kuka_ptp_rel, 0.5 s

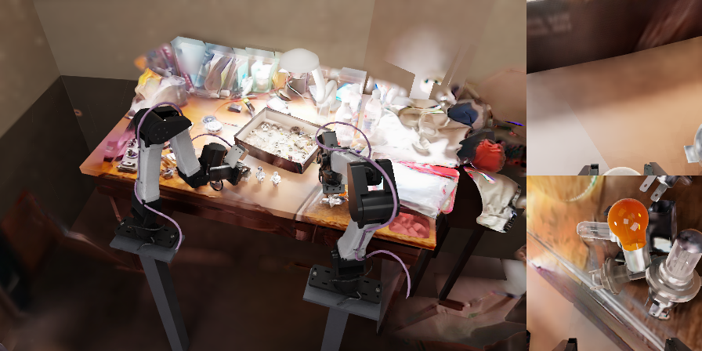R joints 26 77 46 -32 15 98, 298 -215 106, 51 -4 -86, -84 -25 -48, 31. L joints -31 107 24 57 0 0, 349 107 46, 78 -45 -43, -50 -87 1, 16. Camera -674 -285 1038, 69 22 -68, 30 -95 0

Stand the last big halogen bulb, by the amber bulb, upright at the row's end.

R: PTP_REL {A1 -2.88, A2 4.16, A3 3.54, A4 -5.27, A5 -2.51, A6 8.27}
R: GRIP(31.2)
L: GRIP(9.0)
